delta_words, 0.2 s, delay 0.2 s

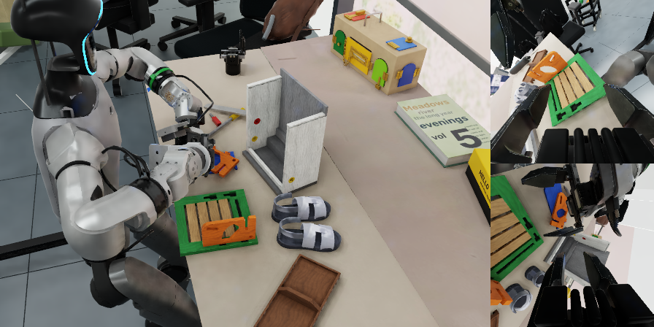R -73 607 703, 19 56 80, 1 -82 57, 28. L -117 690 729, 6 46 -89, -84 50 20, 79. Camera 767, 0 67 75, 100 0 0

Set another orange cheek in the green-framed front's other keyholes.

R left 3 away 3 tipaway 1 tipleft 1 open 1 L left 7 up 11 away 35 tipaway 5 cw 12 tipright 15 open 1
